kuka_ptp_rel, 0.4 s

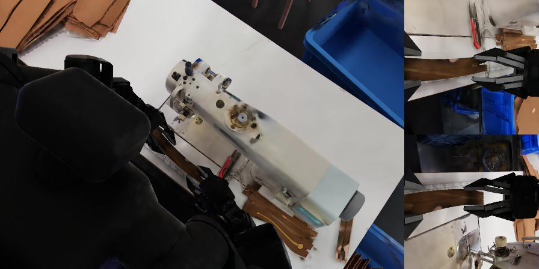R joints 38 -60 19 -129 -9 3 26, 170 -103 61, 18 82 -55, 98 -20 3, 31. L joints 1 49 -47 -136 -6 37 -48, 186 16 59, -9 -69 -72, -99 13 0, 31. Camera 49 -217 1093, 21 16 -97, 62 -79 0

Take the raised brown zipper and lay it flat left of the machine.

R: PTP_REL {A1 0.38, A2 -0.31, A3 -0.21, A4 -0.07, A5 0.19, A6 -0.57, A7 -0.53}
R: GRIP(46.0)
L: PTP_REL {A1 0.30, A2 0.21, A3 0.29, A4 -0.05, A5 0.07, A6 -0.10, A7 0.23}
L: GRIP(17.3)
